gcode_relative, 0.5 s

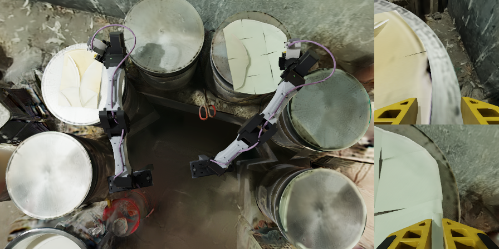R 443 -603 965, 70 -25 -67, -11 -96 24, 9. L 618 227 903, 49 64 -59, 83 -55 8, 39. Camera 132 -79 2111, 7 -3 -100, -17 -98 2

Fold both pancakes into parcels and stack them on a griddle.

T1 G91 G1 X0.4 Y2.8 Z5.5 A-1.5 B-0.5 C0.3 S0.0
T2 G91 G1 X0.7 Y3.1 Z-5.4 A0.0 B0.1 C-0.1 S0.0
